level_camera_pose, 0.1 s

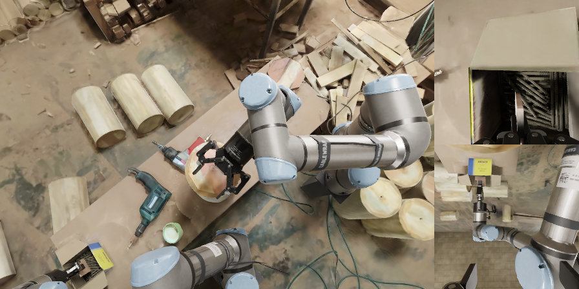R -32 699 78, -66 40 -64, 70 0 -71, 87. L -536 1109 -198, 20 97 16, -76 26 -60, 6. Camera 1224, 0 96 27, 100 0 0
R492675269434540436570500429087 L366777200520597516424526440006

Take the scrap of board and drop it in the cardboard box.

R492675269434540436570500429088 L366780201520597516424526440000
